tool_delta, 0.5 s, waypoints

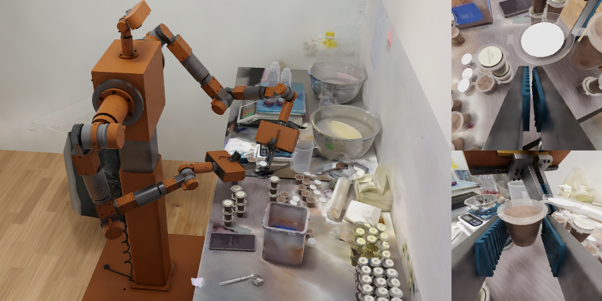R 94 1169 1620, 85 24 47, 48 0 -88, 34. L 166 1175 1624, -33 73 -60, -88 -1 48, 3. Camera 1309, 0 56 83, 100 0 0

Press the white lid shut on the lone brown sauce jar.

R500500500500500500490 L539502488501501500497
